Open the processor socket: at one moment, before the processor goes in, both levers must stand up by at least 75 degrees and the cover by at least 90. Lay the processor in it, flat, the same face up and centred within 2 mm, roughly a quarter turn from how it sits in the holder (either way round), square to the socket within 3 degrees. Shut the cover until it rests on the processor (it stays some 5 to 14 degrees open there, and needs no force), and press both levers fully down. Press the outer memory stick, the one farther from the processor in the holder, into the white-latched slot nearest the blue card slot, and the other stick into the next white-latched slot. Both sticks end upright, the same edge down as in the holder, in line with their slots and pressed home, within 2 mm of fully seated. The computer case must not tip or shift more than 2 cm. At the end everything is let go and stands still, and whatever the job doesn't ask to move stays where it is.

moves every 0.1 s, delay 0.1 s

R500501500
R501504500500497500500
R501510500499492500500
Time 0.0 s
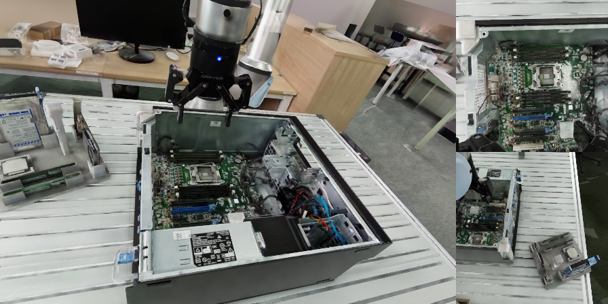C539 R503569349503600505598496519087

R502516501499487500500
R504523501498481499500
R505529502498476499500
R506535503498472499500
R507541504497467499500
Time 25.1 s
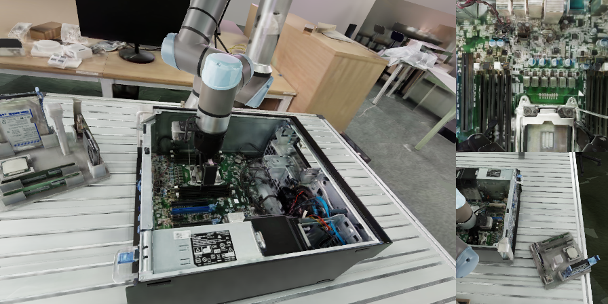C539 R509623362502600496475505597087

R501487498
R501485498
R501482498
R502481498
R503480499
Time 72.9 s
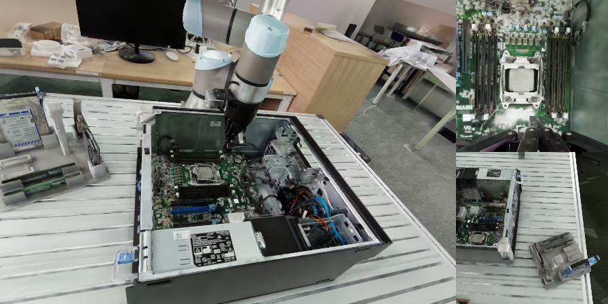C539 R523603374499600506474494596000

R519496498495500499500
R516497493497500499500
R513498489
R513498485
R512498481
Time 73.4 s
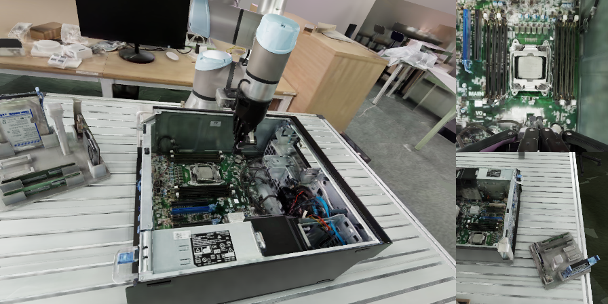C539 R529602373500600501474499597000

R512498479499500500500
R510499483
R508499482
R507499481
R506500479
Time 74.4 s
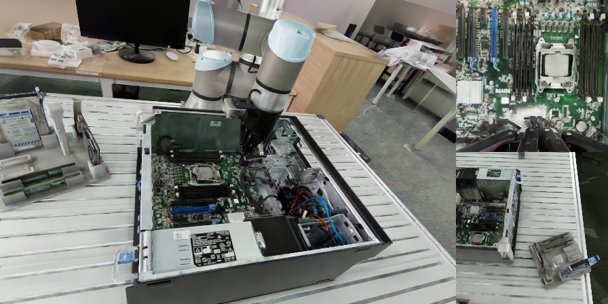C539 R533601362500600500474500597000

R480497494
R478497494
R481498495
R480499495
R480501495
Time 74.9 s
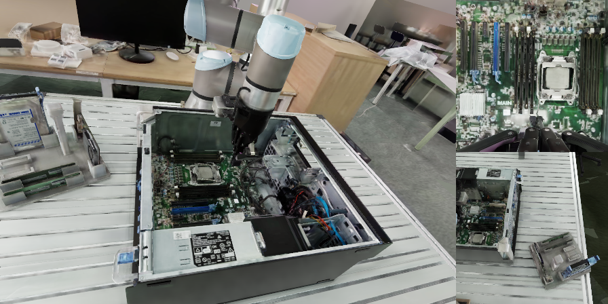C539 R527600360500600500474500597000

R479502495
R480503495
R480505496
R480507496
R479509496
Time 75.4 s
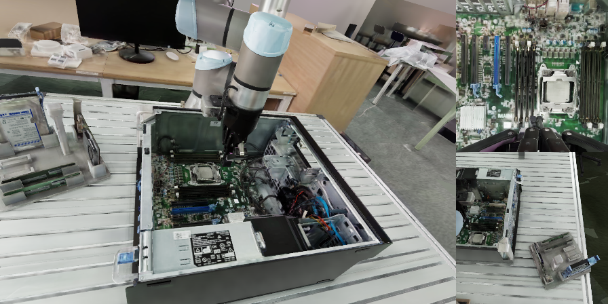C539 R521601358500600500474500597000

R481509496
R481512497
R482513497
R482515497
R484514497
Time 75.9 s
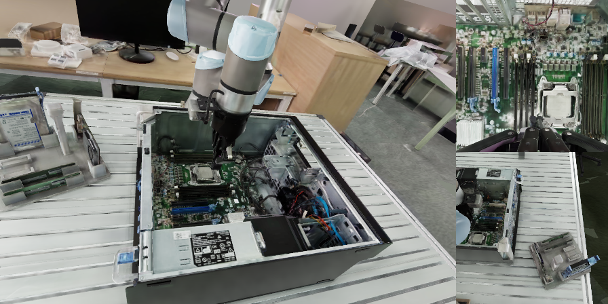C539 R515604356500600500474500597000

R485516497
R486517498
R487517498
R488517498
R491513499
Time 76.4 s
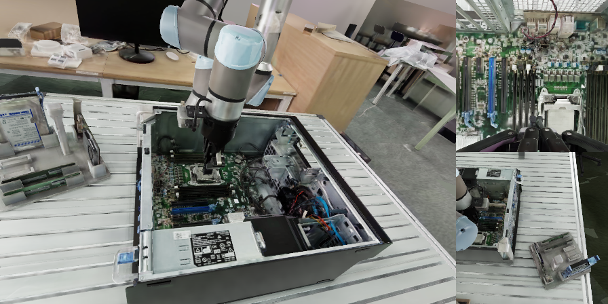C539 R511608355500600500474500597000

R493513499
R494512500
R495512500
R495512500
R496512500
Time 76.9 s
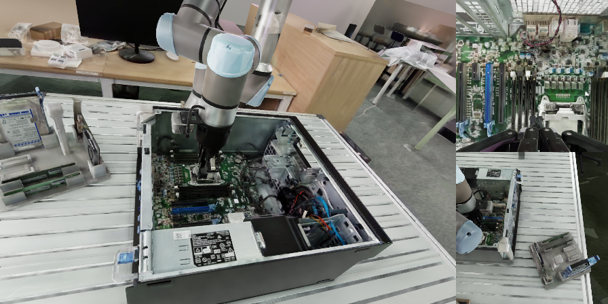C539 R508612355500600500474500597000

R496511500
R497510501
R497509501
R498509501
R498508501
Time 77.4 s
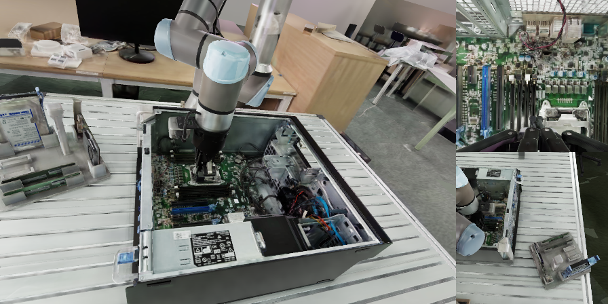C539 R507615354500600500474500597000

R499508501
R499507501
R499506501
R499506501
R499504501
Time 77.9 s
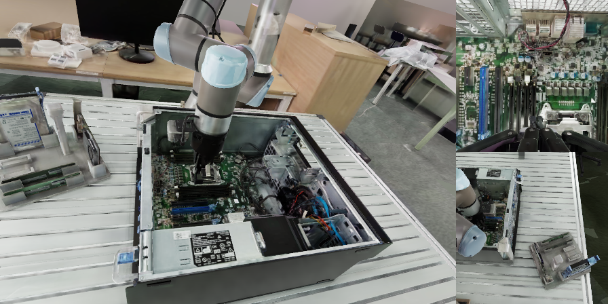C539 R507617354500600500474500597000

R499504501
R500504501
R500505501
R500505501
R499505501
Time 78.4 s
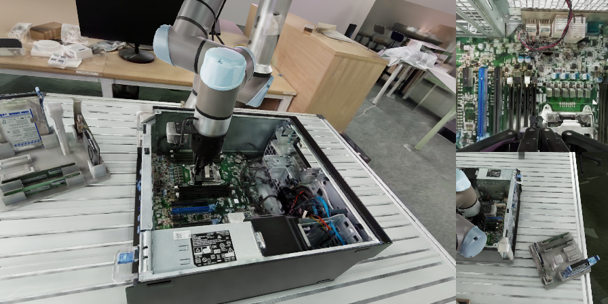C539 R507618354500600500474500597000

R499505501
R499504501
R500504501
R500504501
R500504501
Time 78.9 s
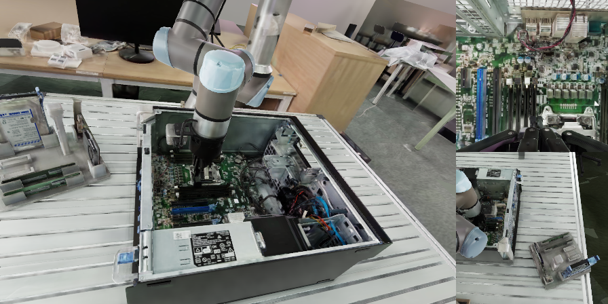C539 R506619354500600500474500597000

R500503501
R500502501
R500502501
R500501502
hold
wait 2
